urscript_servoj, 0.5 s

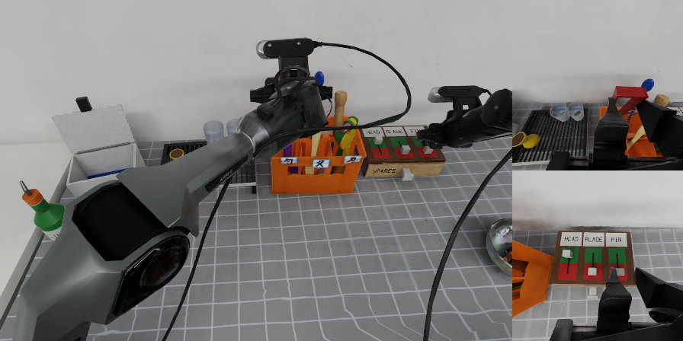R joints -8 119 -84 12 24 -17, 522 -358 100, 57 0 -82, 0 -100 0, 34. L joints -43 130 -116 58 44 -75, 533 -20 240, 88 -3 -47, -3 -100 1, 39. Camera 11 35 589, 66 2 -75, 0 -100 -3
servoj([-0.1453, 2.0769, -1.4590, 0.2079, 0.4221, -0.2985]) # right
rq_move(168) # right
servoj([-0.7556, 2.2772, -2.0318, 1.0070, 0.7747, -1.3086]) # left
rq_move(156) # left

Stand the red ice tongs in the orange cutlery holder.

rq_move(169) # right
servoj([-0.7408, 2.3536, -1.9998, 1.0471, 0.7195, -1.3863]) # left
rq_move(170) # left
